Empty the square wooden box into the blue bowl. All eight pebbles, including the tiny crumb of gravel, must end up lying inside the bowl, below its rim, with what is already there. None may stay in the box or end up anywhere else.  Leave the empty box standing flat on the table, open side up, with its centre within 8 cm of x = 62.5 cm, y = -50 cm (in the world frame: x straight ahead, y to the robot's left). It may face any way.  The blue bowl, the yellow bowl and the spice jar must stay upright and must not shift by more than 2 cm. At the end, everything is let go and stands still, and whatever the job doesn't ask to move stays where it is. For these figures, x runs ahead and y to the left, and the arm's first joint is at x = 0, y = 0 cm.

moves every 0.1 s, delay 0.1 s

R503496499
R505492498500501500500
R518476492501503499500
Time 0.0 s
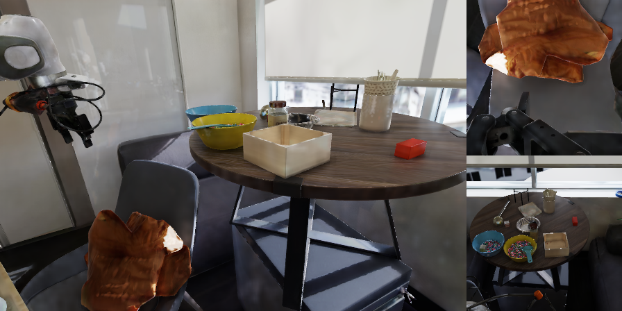C522 R377554424501598518410493542088e354445304

R531461486502505498500
R545449479502506497500
R553443474502506495500
R552449472502505495500
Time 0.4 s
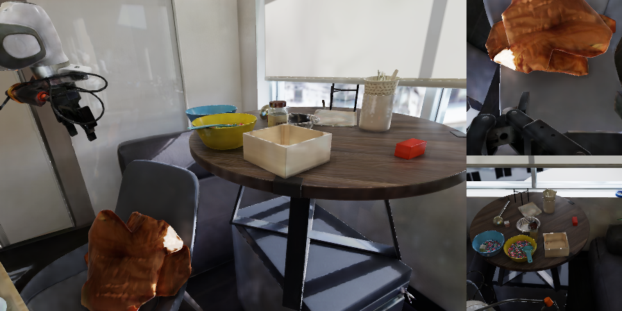C522 R387544421503598520413493548088e351447298

R548457472501504495500
R544465474501503496500
R543470475500503496500
R543473475500503497500
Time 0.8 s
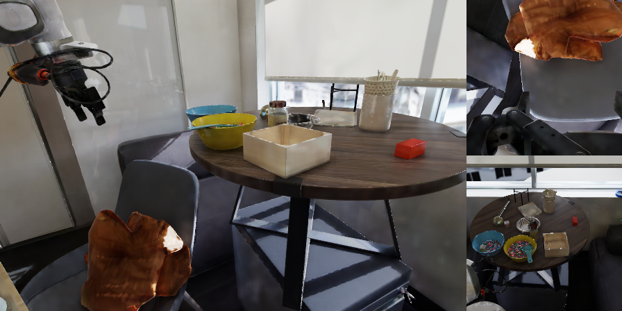C522 R399534415507597523415494552088e348449292

R544474475500503497500
R544475475500503497500
R545475475499503496500
R544476475499503496500
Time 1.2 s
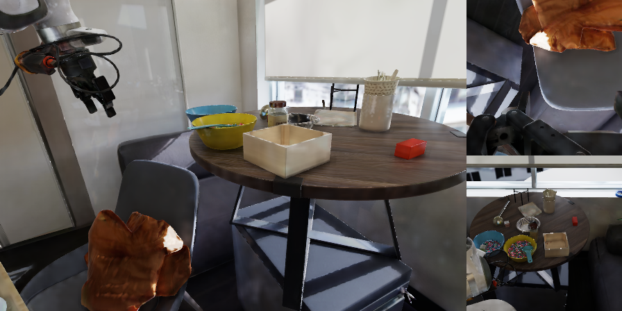C522 R411528410510597524417494556088e346451290

R545477475499503496500
R545479475500503497500
R546480474500503497500
R546481474499503497500
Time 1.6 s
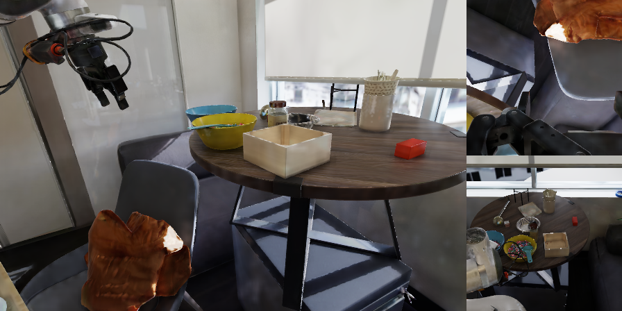C522 R424523404514596525420496560088e345451290

R546482474499503497500
R546483475499503497500
R547484476499503498500
R549486477499503498500
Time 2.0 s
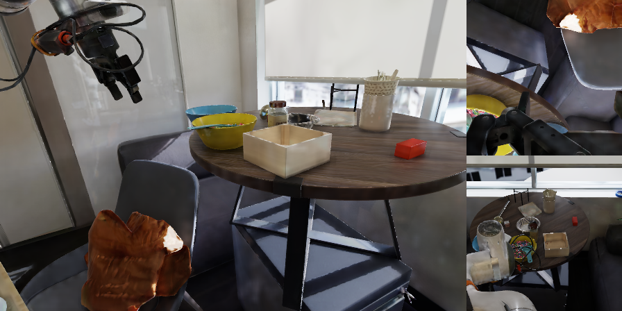C522 R436519397517595527423496563088e345451291

R550487478498503498500
R551488478498504497500
R552489479498504497500
R552490479499503497500
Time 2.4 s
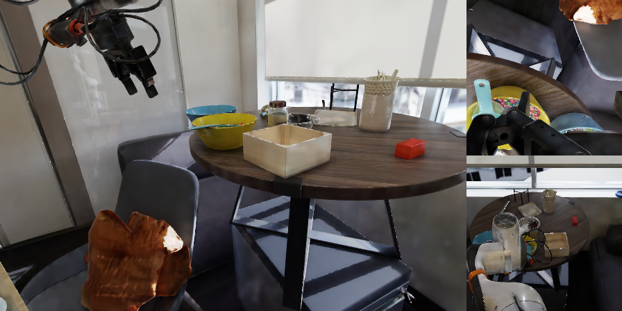C522 R449516390520594527426497567088e346449293

R553490479499503496500
R554491479500503496500
R554492479499503496500
R555493479499503496500
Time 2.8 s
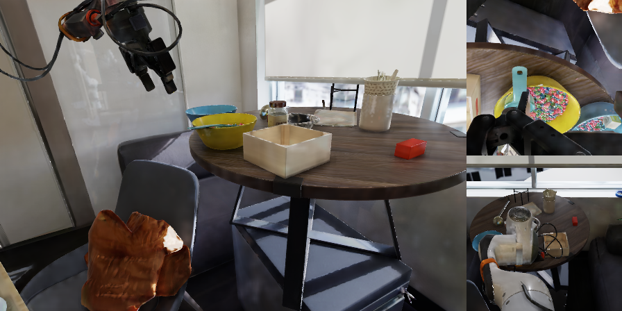C522 R462514384523593527429497570088e350447296

R555493479499504496500
R555494479499504496500
R555495479499504496500
R555496479499503497500
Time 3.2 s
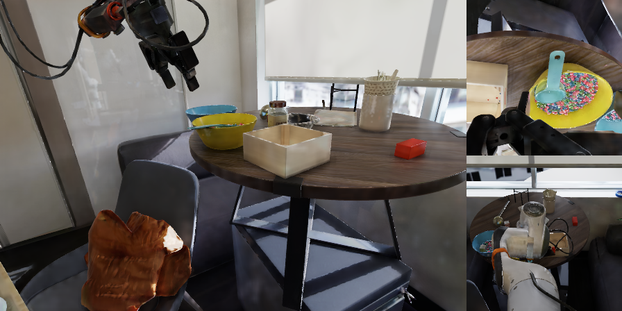C522 R475512378527592527433497574088e355446300

R555496479499503497500
R555497479500503497500
R555498480500503497500
R554499482501503497500
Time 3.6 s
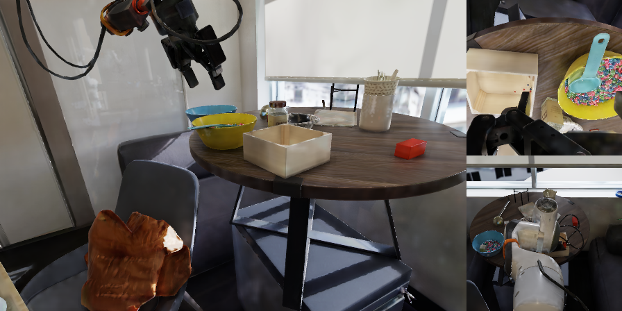C522 R491512370531592526436499577088e362444304

R554500482501503497500
R554502483501504498500
R554503483501504498500
R555504483501504497500
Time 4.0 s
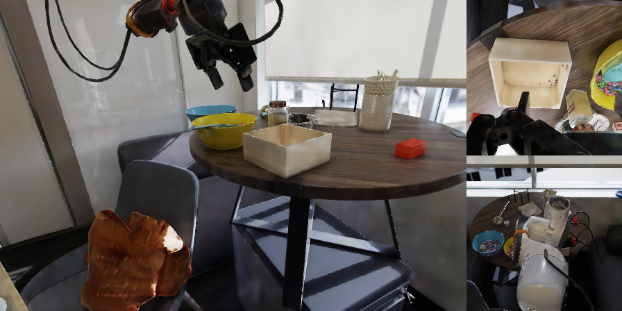C522 R504513364534590526440499580088e369443309

R552505484501503497500
R547505486501502497500
R541505489
R530502493500501498500
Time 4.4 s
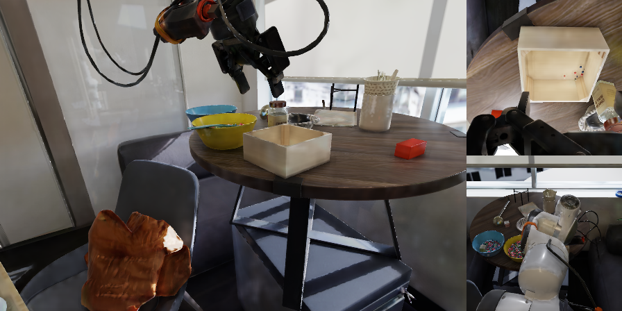C522 R516516359536589526444499583088e376443315

R526501495
R522500497
R521500496500500498500
R520500496
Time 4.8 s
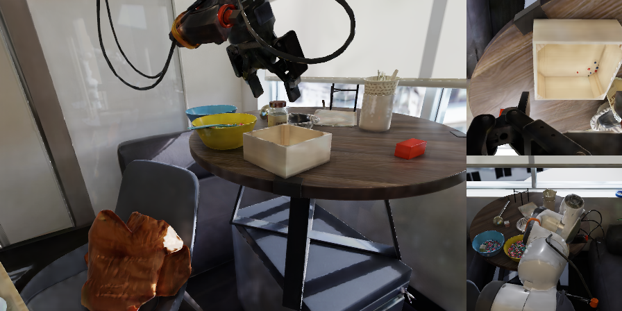C522 R521517357537589525445499583088e380443318

R518500496501500498500
R516500497
R515500497
R515500497500500498500
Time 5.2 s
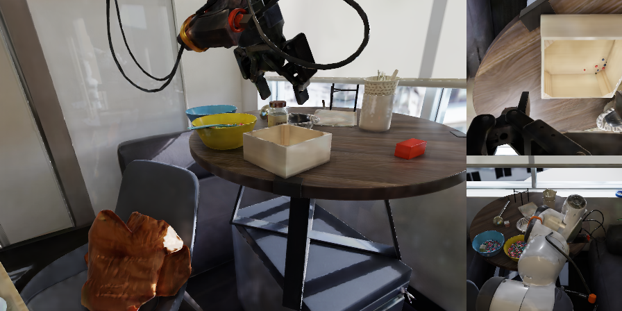C522 R523518356538589526445499584088e382444320

R514500497
R512499498
R510498499
R509497499
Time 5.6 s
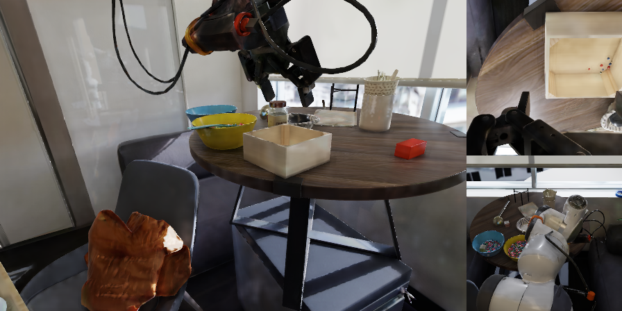C522 R525519355538589525446500584088e384444321

R508496499
R507497499
R505499499
R502500500
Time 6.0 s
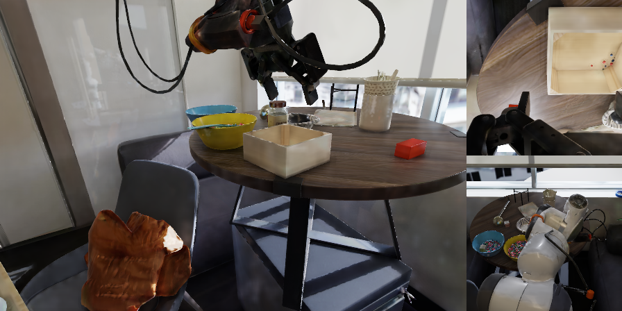C522 R527518355539588526445500584088e385444322

hold
hold
hold
hold
R502505500500500500483
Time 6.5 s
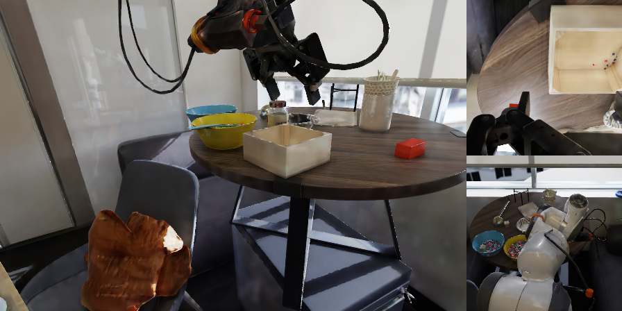C522 R528518355539588525445500584088e385445322

R506511500500500500483
R512525501500500500469
R517537500500501500479
R520543500499501500482
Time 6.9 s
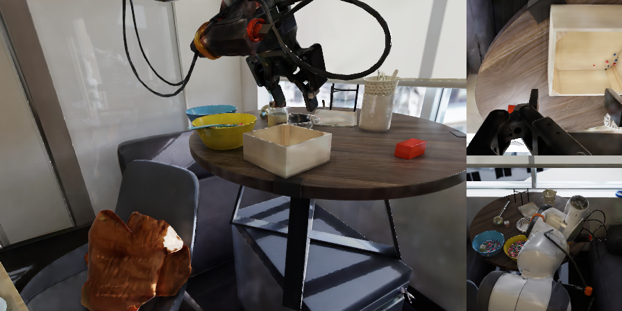C522 R529521356539588527445499584067e387445324

R519546500499501500482
R516544500499500500491
R513538500499500500492
R510533501
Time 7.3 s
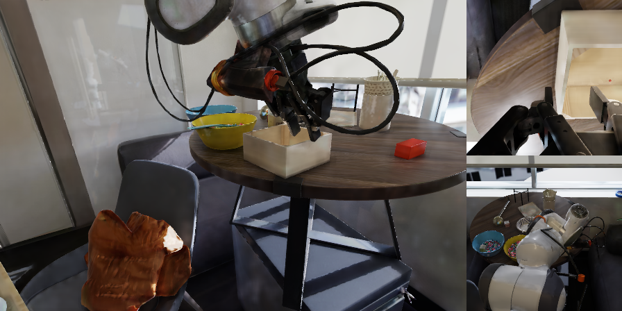C522 R534536355539588526446499584044e394448330

R507525502
R504520503
R503512502500500499460
R501506502500500499460
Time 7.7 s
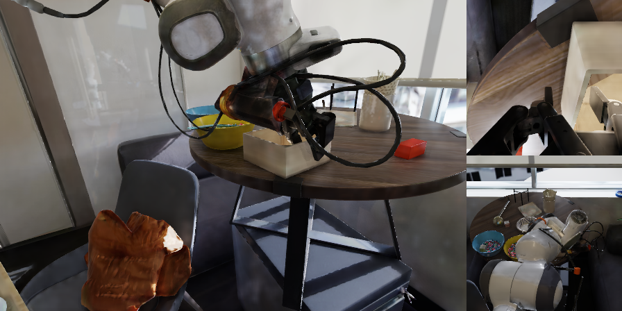C522 R535544355539589525446500584040e398450334

R500501502500500499460
R499499502501500500470
R499499502501500500481
R499499502501500500491
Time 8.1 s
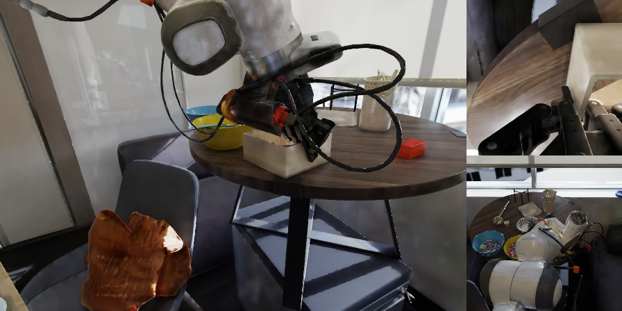C522 R536544355539589525446500584008e399450334

R499499502500500500495
R499499502500500500495
R498499501500500500495
R498499501
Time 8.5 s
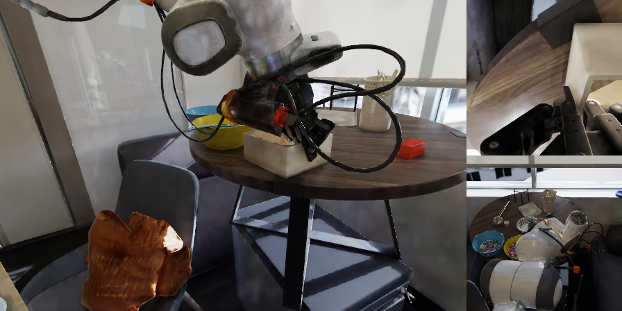C522 R536544356539589525446500584006e399450334

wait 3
R498488499
R498477499
R498454499
R498435499
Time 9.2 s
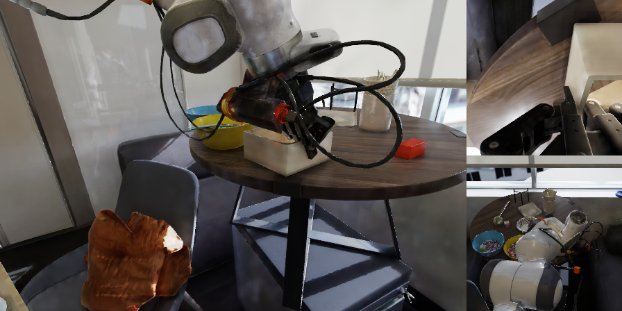C522 R536542356540588525446501584006e398450333

R496421500
R495415498
R494439497
R495466496
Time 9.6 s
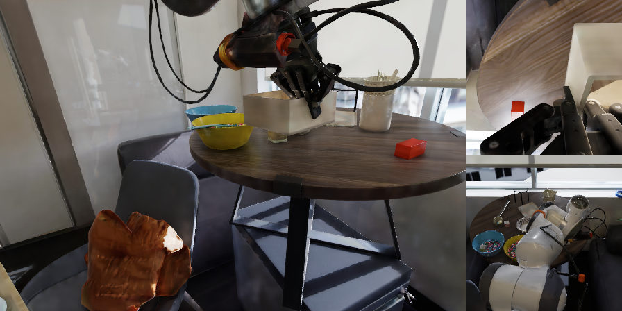C522 R537521357541587526445501583006e393447329

R496490496499501503495
R497503497498501503495
R498506498498501503495
R499505498498502503495
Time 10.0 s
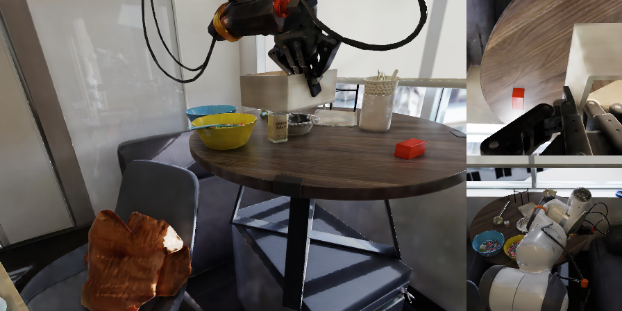C522 R536514356541587528445500583006e391446327

R499504498498502502495
R501502499
hold
R501498500
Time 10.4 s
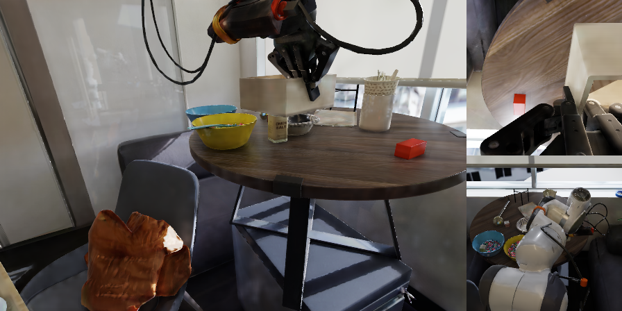C522 R535516356539588525446500584006e391446327

R501498500
R501498500
hold
hold
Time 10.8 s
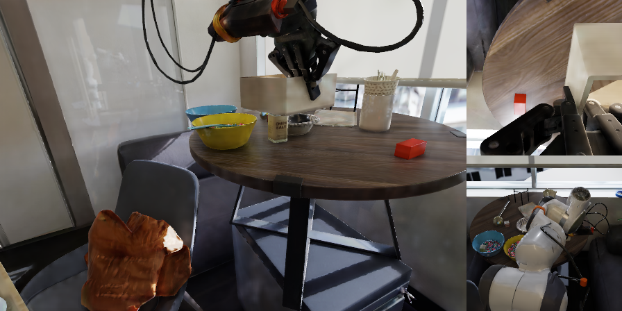C522 R535515356540588525446500584006e391447327

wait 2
R500496501498498499495
R501492501496496498495
R498483506491491496495
R495475511487488494495
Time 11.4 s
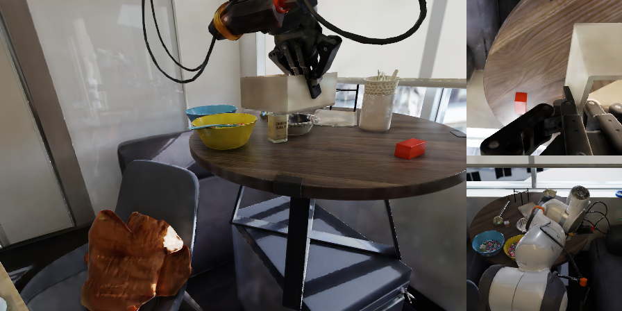C522 R536514356540589523445503583006e391447328

R489470518484484493495
R482468523483482492495
R475468528483482492495
R471469530482482491495
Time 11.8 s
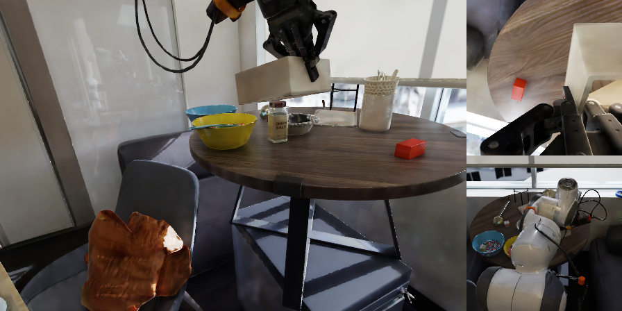C522 R535506361544589511433524570006e389446327

R468472533482483491495
R465475535483483491495
R464479537484484492495
R463482537484484492495
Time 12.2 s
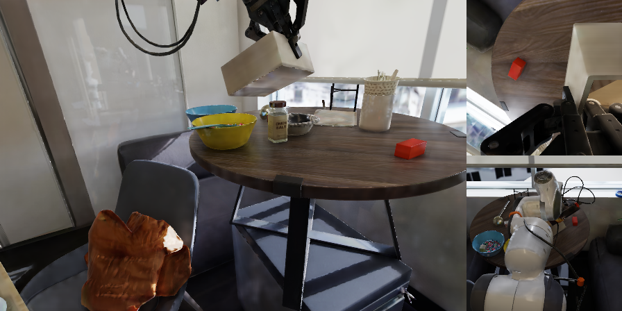C522 R529497371552586500427544552006e384444326

R464484538484485492495
R465485539484486492495
R467487541484487493495
R468488542484487493495
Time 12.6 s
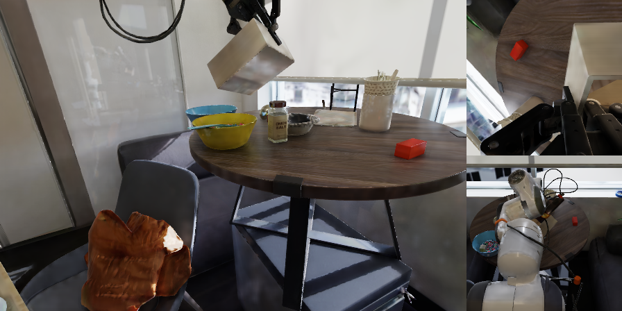C522 R522491382559580492426558534006e381444326

R470489542484487492495
R472489543484488492495
R474489543484489492495
R476490544483489492495
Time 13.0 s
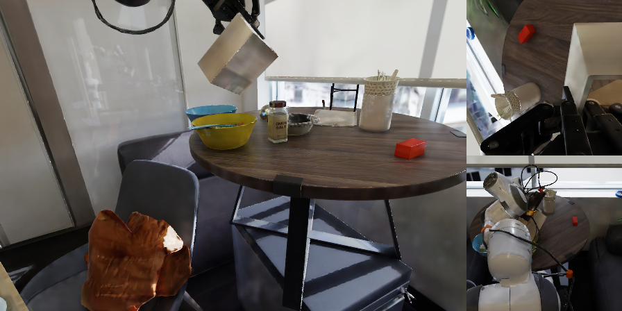C522 R516488393566574486428568517006e379444327

R479491546483490492495
R482492548483490491495
R484494550483491491495
R485496552483491491495
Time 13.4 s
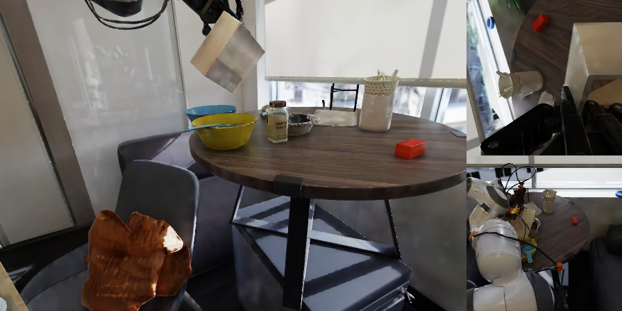C522 R509484407575563480435576497006e379444332

R485498552483491491495
R485499553483491491495
R485502552482492491495
R485505552482492490495
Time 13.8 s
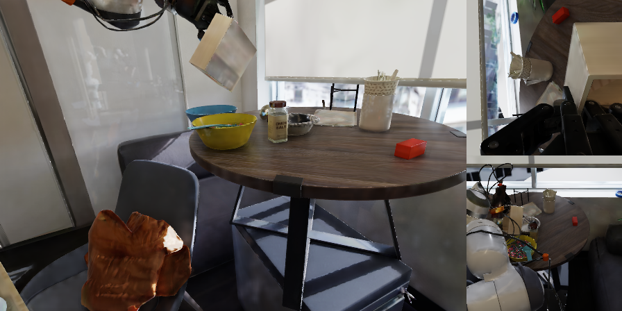C522 R506482419582553477443580481006e380445338

R484510552482493490495
R484515551482493489495
R483520549481493489495
R483524548481493489495
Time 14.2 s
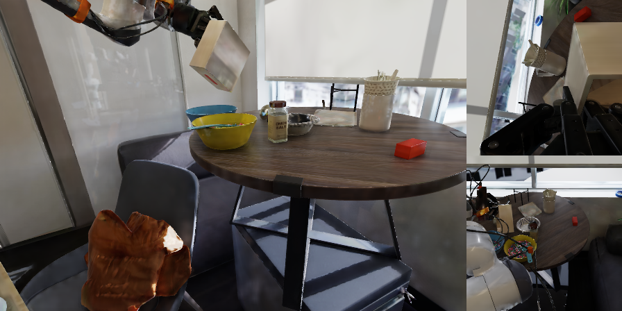C522 R501484432589538474454581464006e382448347

R481526546480494488495
R480527544479494486495
R478528540478494485495
R478529535479494485495
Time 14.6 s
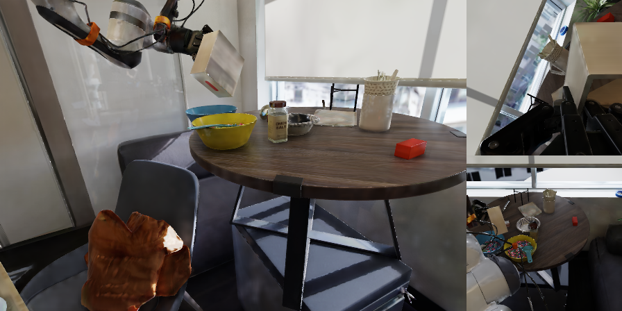C522 R496490446595517473471578444006e383453358

R483524525484496490495
R484523519485497491495
R486520514486497491495
R486518512487497491495
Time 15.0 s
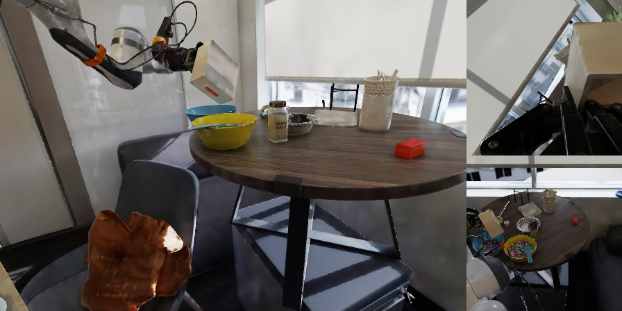C522 R491495453597500475482572433006e382457365

R487518509489497494495
R487518507489498495495
R489516505490498496495
R489515504490498496495
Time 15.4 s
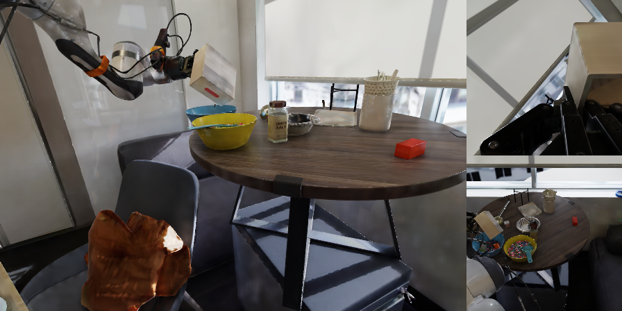C522 R489497457597489476489568427006e382460369

R490515504490498496495
R491515502491499497495
R491515502491499497495
R491514502492499497495
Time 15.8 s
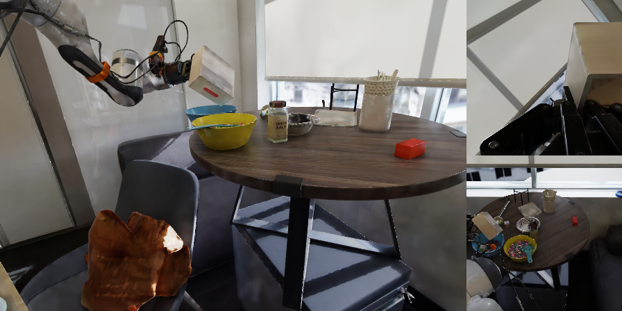C522 R487498458596483478494564423006e381462371

R493513501493499498495
R495513499494499500495
R497512498495499501495
R498511497496499502495
